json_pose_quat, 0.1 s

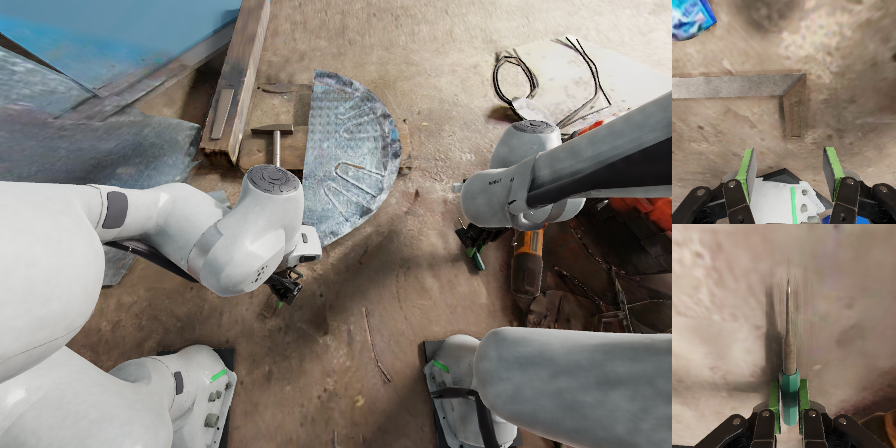R 274 -373 14, -33 -6 -94, 19 -98 0, 17. L 171 136 67, -28 20 -94, -54 -84 -2, 64. Camera 71 -1 710, 38 -3 -93, -3 -100 2
{"right": {"position": [0.274, -0.373, 0.014], "rotation": [0.015, 0.980, 0.095, -0.172], "gripper": 0.017}, "left": {"position": [0.171, 0.136, 0.067], "rotation": [0.056, -0.945, 0.276, 0.165], "gripper": 0.064}}

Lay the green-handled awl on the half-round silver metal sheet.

{"right": {"position": [0.290, -0.358, 0.058], "rotation": [0.015, 0.980, 0.096, -0.173], "gripper": 0.000}, "left": {"position": [0.165, 0.133, 0.065], "rotation": [0.046, -0.948, 0.265, 0.169]}}
